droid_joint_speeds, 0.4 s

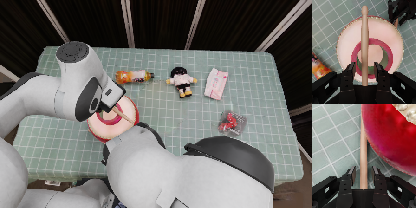R joints 67 18 -4 -140 -151 171 110, 187 162 23, 30 39 -87, 85 -53 5, 32. L joints -4 -28 -7 -156 -4 129 70, 360 184 228, 0 1 -100, -85 53 0, 36. Camera 131 -9 874, 35 1 -94, 6 -100 1

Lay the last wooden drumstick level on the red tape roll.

[-0.22, -0.01, 0.19, -0.01, 0.10, -0.01, -0.16, 0.63, 0.00, -0.07, 0.00, 0.07, 0.00, -0.13, 0.00, 0.58]
